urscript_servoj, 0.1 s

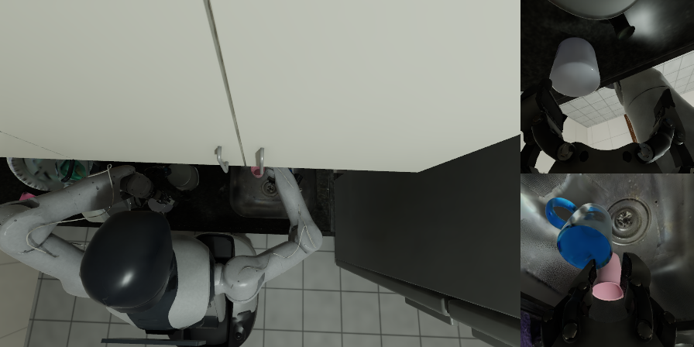R joints -32 -33 34 -86 153 38 -85, 428 -364 130, 0 -2 -100, -89 45 -1, 33. L joints 108 75 -114 -123 -81 5 -41, 276 118 305, -13 -17 -98, -33 -92 20, 119. Camera 158 -301 1424, 22 1 -98, 4 -100 0
servoj([-0.5610, -0.5749, 0.5871, -1.5017, 2.6754, 0.6660, -1.4891]) # right
rq_move(185) # right
servoj([1.8898, 1.3142, -1.9907, -2.1433, -1.4059, 0.0830, -0.7112]) # left
rq_move(3) # left

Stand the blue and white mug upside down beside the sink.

servoj([-0.5712, -0.5779, 0.5805, -1.4926, 2.6554, 0.6672, -1.4658]) # right
rq_move(183) # right
